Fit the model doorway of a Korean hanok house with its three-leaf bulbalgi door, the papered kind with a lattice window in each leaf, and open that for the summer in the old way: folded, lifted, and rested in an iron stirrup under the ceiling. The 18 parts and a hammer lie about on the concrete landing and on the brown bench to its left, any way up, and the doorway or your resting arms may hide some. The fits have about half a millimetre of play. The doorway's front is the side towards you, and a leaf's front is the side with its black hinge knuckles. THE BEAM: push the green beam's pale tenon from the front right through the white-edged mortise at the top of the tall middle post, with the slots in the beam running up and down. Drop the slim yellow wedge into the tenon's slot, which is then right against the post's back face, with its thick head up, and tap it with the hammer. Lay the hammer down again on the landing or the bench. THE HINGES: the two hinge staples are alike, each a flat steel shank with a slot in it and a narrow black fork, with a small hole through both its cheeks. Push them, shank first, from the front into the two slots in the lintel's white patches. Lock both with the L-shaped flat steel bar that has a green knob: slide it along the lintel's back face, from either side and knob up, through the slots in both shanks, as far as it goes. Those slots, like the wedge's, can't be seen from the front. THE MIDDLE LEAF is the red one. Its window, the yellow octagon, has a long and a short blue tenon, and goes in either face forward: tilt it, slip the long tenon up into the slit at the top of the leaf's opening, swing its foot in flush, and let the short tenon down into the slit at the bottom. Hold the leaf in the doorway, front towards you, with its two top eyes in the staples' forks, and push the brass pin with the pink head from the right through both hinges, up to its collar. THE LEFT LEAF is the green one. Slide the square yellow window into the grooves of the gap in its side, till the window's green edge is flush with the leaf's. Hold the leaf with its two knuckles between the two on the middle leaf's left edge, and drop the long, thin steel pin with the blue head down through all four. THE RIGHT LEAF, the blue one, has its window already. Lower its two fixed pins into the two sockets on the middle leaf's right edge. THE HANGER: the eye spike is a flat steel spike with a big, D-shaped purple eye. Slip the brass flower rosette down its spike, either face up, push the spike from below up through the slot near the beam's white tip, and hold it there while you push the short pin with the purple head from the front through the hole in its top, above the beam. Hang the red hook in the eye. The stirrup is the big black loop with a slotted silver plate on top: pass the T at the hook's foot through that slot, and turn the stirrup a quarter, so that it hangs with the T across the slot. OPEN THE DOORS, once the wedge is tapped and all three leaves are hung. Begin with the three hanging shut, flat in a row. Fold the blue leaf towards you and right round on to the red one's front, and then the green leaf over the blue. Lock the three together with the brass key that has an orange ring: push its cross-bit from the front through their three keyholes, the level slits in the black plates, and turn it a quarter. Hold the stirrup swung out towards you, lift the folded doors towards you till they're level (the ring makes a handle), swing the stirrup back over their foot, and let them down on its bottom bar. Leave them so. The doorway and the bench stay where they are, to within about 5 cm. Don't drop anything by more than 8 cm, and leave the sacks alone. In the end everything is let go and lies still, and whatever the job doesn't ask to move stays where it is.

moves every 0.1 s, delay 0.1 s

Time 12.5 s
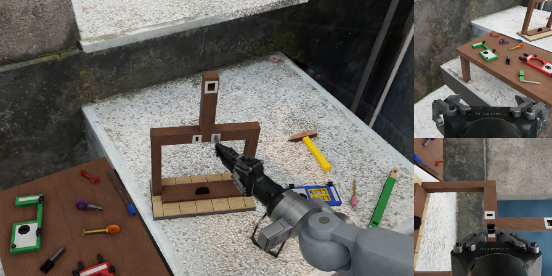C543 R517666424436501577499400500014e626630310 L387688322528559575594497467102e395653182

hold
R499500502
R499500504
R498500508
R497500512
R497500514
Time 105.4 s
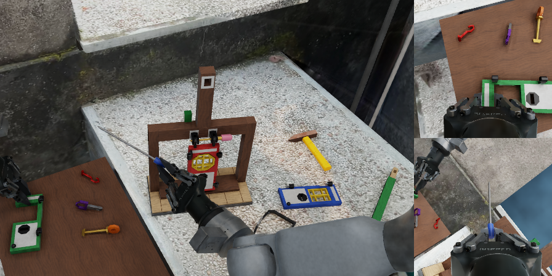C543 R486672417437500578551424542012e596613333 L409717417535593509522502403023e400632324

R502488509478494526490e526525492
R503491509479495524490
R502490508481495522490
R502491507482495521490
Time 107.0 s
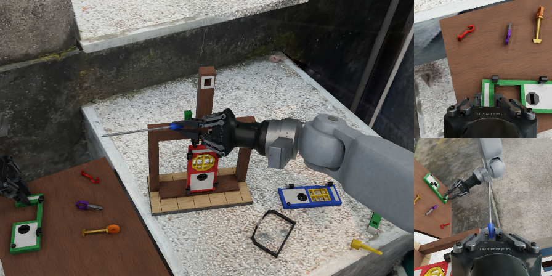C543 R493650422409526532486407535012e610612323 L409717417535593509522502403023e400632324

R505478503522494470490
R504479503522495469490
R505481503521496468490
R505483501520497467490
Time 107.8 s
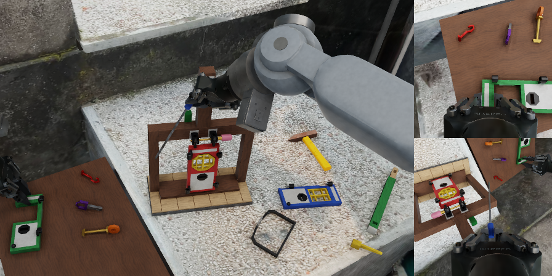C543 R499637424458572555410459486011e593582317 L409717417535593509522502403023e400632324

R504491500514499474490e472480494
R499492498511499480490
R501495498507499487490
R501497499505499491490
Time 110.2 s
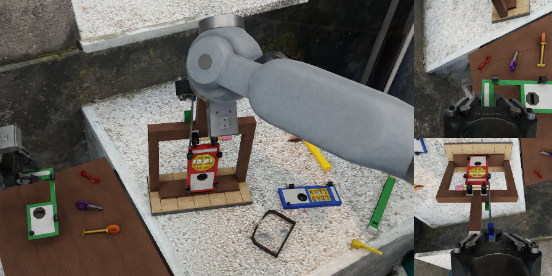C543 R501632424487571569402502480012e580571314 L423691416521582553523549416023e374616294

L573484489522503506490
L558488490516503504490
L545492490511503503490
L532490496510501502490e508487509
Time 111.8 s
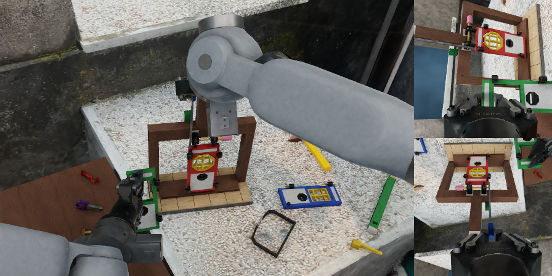C543 R501632424487571569402502480012e580571314 L479677409512528595508595471023e405596316

L529495507512500504490e544507527
L517494522514500504490e542508523
L510496532515500504490
L500498529511498503490
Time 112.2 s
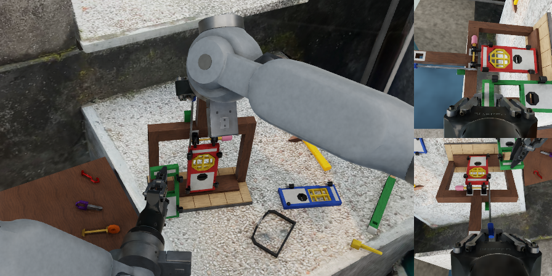C543 R501632424487571569402502480012e580571314 L489676413512509599503599490023e421599326

L500497521507499502490e524501508
L501495511504500501490e518493503
L500494505
L499495502
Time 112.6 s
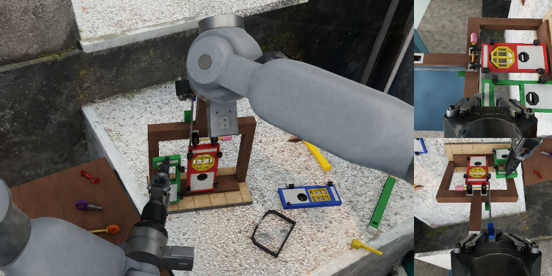C543 R501632424487571569402502480012e580571314 L490676419511502599500600498023e429602329

L500496502
L500496502
L500496502
L500496502
L500496502
L501497501
L501498501
hold
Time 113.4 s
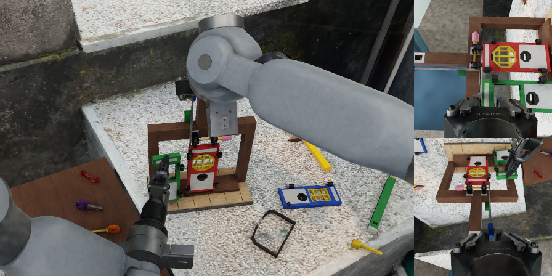C543 R501632424487571569402502480012e580571314 L490675420511501599501600499023e429602329

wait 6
L501500501
L502500503
L503501504
L502501503e510496501
L502502502e511495501
L502500503
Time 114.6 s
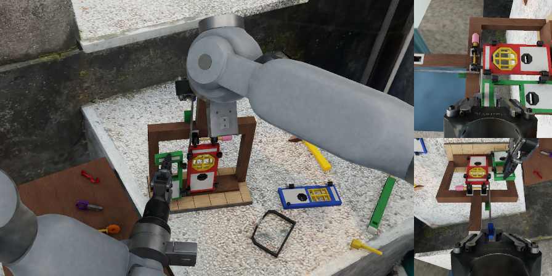C543 R501632424487571569402502480012e580571314 L491675421511501599501600499023e431601330

L501501504501500500490
L500501503
L501502503
L502501504
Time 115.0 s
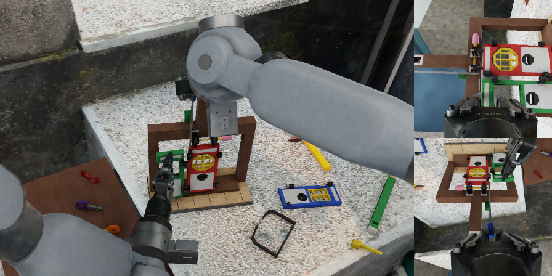C543 R501632424487571569402502480012e580571314 L492675422511500599501600500023e433601330

L503501504
L502501503
L502501503
L503500503
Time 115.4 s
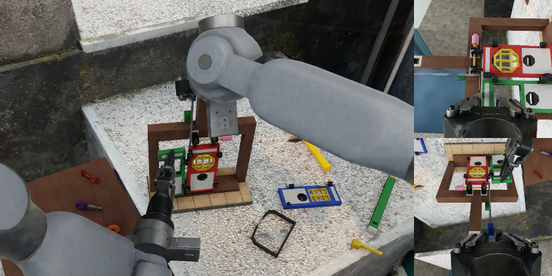C543 R501632424487571569402502480012e580571314 L492675424511500599501600500023e434602330

L503500504
L502500503
hold
hold
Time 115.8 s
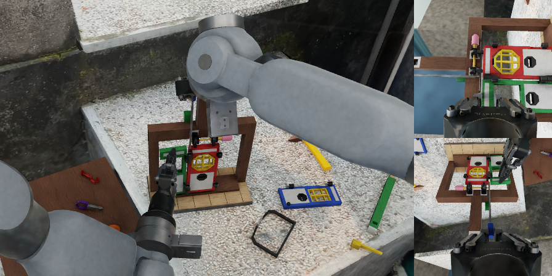C543 R501632424487571569402502480012e580572314 L493675425511500599501600500023e435602330

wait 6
R500502500
R500504501
R500506501
R500506501
R499507500
R500507501
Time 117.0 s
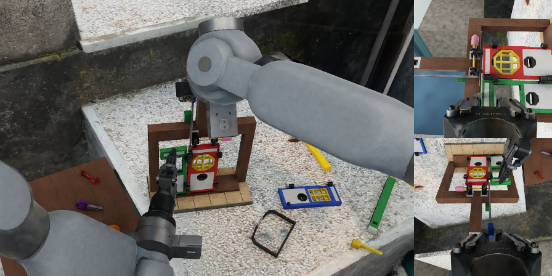C543 R501634424487571569402502480012e580572314 L493675425511500599501600500023e435602330

R500508500
R500506500
R500505500
R500506500e503506506
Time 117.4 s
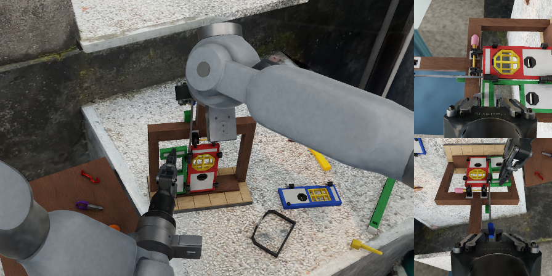C543 R501635424487571569402502480012e580573315 L493675425511500599501600500023e435602330

R500507500e503507506
R499507499
R500506499
R500506499
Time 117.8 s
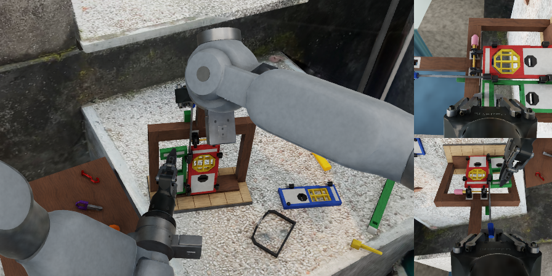C543 R501637425487571569402502480012e581574316 L493675425511500599501600500023e435602330

R500507499
R500507499
R501507499
R501507499
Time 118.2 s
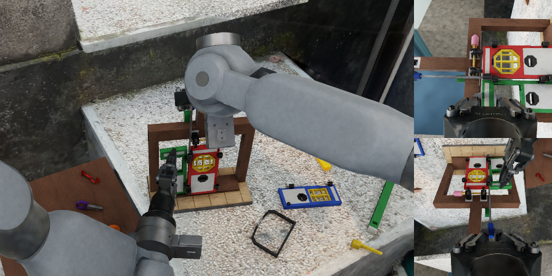C543 R500639424487571570402502480012e581574316 L493675425511500599501600500023e435602330

R501508499
R500507499
R501507499
R501508499e504507505
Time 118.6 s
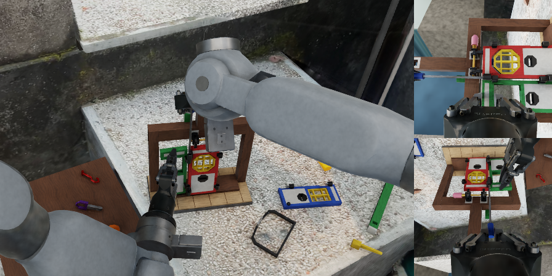C543 R500640424487571570402502480012e581575317 L493675425511500599501600500023e435602330

R501509499e504508506
R500507499
R500505499
R500506499
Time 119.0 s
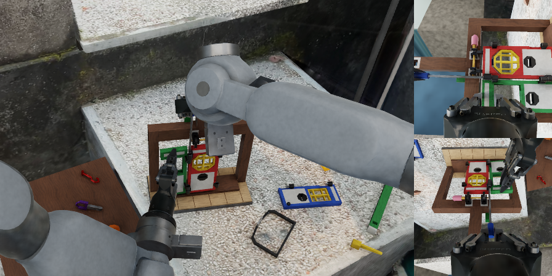C543 R501643424487571569402502480012e582577318 L493675425511500599501600500023e435602330

R500507499
R500506499
R501504499
R501503500
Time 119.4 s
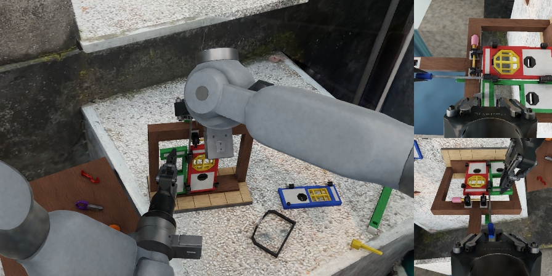C543 R500644424487571569402502480012e582577319 L493675425511500599501600500023e435602330

R501502500
R501502500
R501502500
R501502500
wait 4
R500498499
R500494500
R499487500
R499480501
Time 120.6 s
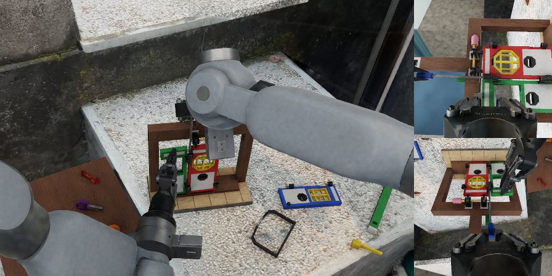C543 R501644424487571569402502480012e583577318 L493675425511500599501600500023e435602330

R499475502
R499475502
R499480502
R498485502
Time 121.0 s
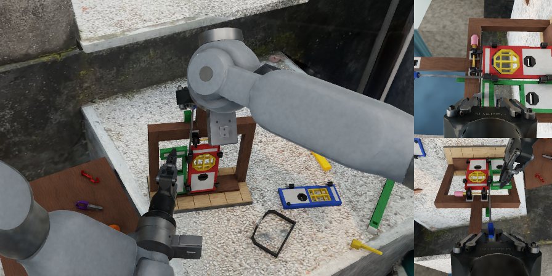C543 R501637424487572569402502480011e582575317 L493675425511500599501600500023e435602330

R498492500
R498495500
R498496500
R498497500
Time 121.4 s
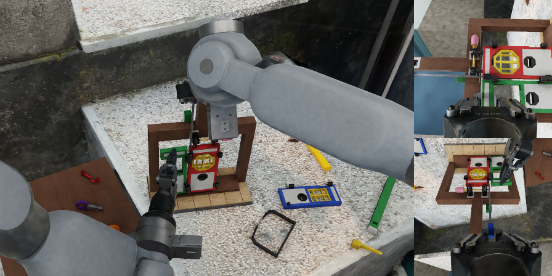C543 R501635425487571569402502480011e582575316 L493675425511500599501600500023e435602330

R498497500
R498497500
R498497500
R498497500
R498497499
R499498499
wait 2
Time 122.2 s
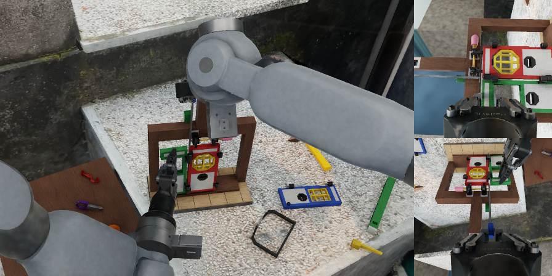C543 R501634424487571569402502480012e581574316 L493675425511500599501600500023e435602330

hold
R500502500498500499490
R500504499496500499490
R500505500496501499490
R501504501497501499490
R500504501
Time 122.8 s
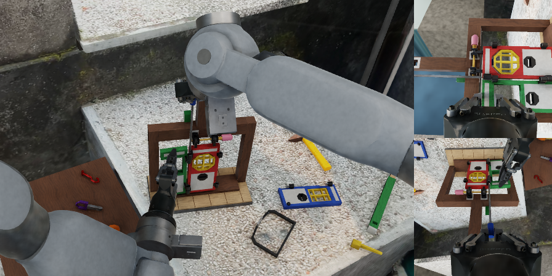C543 R501635424488574566402502480012e580574317 L493675425511500599501600500023e435602330

R501505501
R501507501
R501507501
R501508501
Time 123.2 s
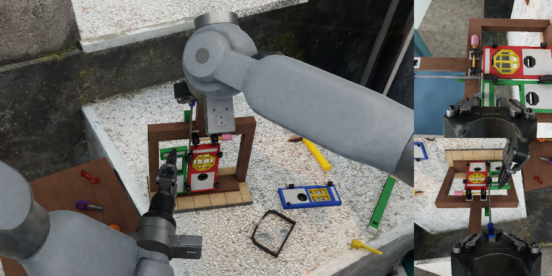C543 R500636424488575565402502480012e579575317 L493675425511500599501600500023e435602330

R502509500
R502508500
R501507501
R501506501
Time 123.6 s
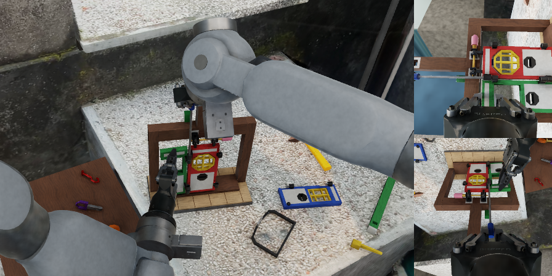C543 R500638424489575565402502480012e580575318 L493675425511500599501600500023e435602330

R502507501
R502508500
R502507500
R502506501
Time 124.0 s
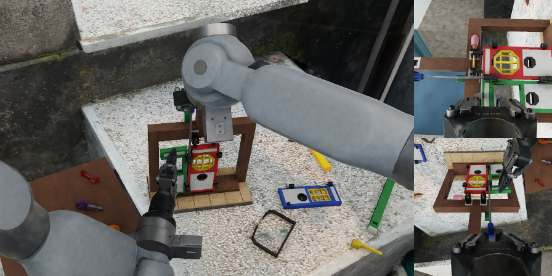C543 R500640424489575565402502480012e580576318 L493675425511500599501600500023e435602330

R502507501e504506504
R502508501e504506504
R501507500
R501506500
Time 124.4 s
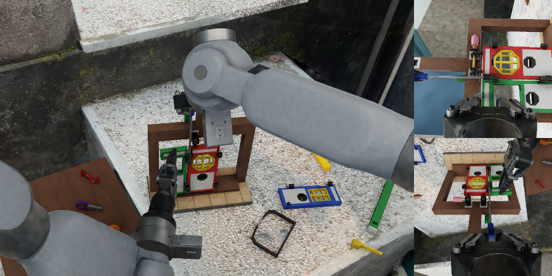C543 R500642424489575565402502480012e580577319 L493675425511500599501600500023e435602330

R502506500
R502507500
R502507500
R501505501
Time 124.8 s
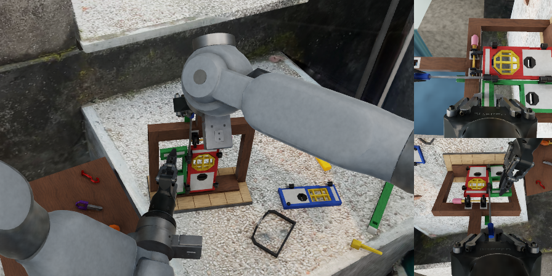C543 R500644424489575565402502480012e581578320 L493675425511500599501600500023e435602330

R501503501
R502503501
R502502501
R501502501
R502502501
R502502501
R501502501
R501502501
R502502501
R502502501
R501502501
R502502501
R502502501
R501502501
R501502501
R502502501
R502502501
R501502501
R502502501
R502502501
R501502501
R501502501
R502502501
R502502501
R501504501
R502507501
R502513500
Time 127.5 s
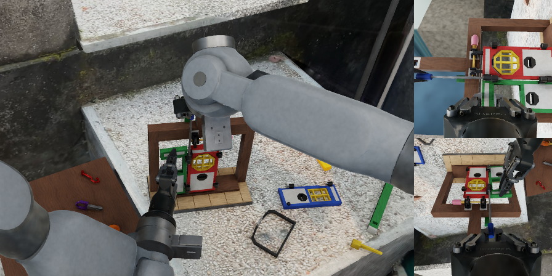C543 R500645424489575565402502480012e581578320 L493675425511500599501600500023e435602330

R502518500
R502521500
R502521500
R502521500
